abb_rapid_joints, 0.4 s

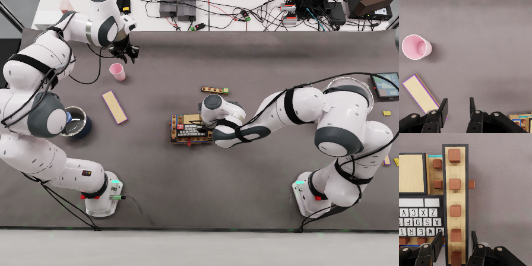R joints 52 22 10 -122 -7 143 66, 262 -14 75, 0 0 -100, 4 -100 0, 44. L joints -6 5 -9 -112 1 117 -16, 558 379 281, 0 0 -100, 0 -100 0, 34. Camera -154 26 1214, 34 1 -94, 1 -100 -1
T_ROB_R: MoveAbsJ [52.0,22.1,10.4,-121.9,-7.4,143.1,66.3], vmax, fine, tool0;
T_ROB_R: g_MoveTo 44.4;
T_ROB_L: MoveAbsJ [-5.8,4.8,-9.2,-111.6,1.5,116.8,-15.6], vmax, fine, tool0;
T_ROB_L: g_MoveTo 34.4;

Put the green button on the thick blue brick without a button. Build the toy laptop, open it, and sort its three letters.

T_ROB_R: MoveAbsJ [51.8,19.0,10.6,-122.0,-7.2,142.0,66.1], vmax, fine, tool0;
T_ROB_R: g_MoveTo 43.9;
T_ROB_L: MoveAbsJ [-6.4,5.3,-9.6,-109.4,1.3,116.0,-17.3], vmax, fine, tool0;
T_ROB_L: g_MoveTo 52.0;
